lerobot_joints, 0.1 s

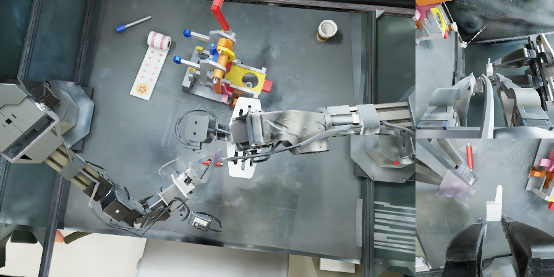R joints 11 14 -17 -5 91 14, -67 -43 221, 8 4 -100, 100 -4 8, 17. L joints -39 23 19 96 84 -35, -95 7 205, 67 -74 2, -11 -7 99, 28. Camera -196 22 919, 19 1 -98, 9 -100 1
{"right_j1.pos": 10.6, "right_j2.pos": 13.6, "right_j3.pos": -17.2, "right_j4.pos": -4.9, "right_j5.pos": 91.2, "right_j6.pos": 14.2, "right_grip.pos": 29, "left_j1.pos": -38.6, "left_j2.pos": 22.7, "left_j3.pos": 19.4, "left_j4.pos": 96.4, "left_j5.pos": 83.6, "left_j6.pos": -35.5, "left_grip.pos": 48}

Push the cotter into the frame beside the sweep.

{"right_j1.pos": 10.7, "right_j2.pos": 13.6, "right_j3.pos": -17.2, "right_j4.pos": -4.9, "right_j5.pos": 91.2, "right_j6.pos": 14.2, "right_grip.pos": 0, "left_j1.pos": -38.0, "left_j2.pos": 21.7, "left_j3.pos": 19.5, "left_j4.pos": 97.5, "left_j5.pos": 83.9, "left_j6.pos": -37.2, "left_grip.pos": 46}
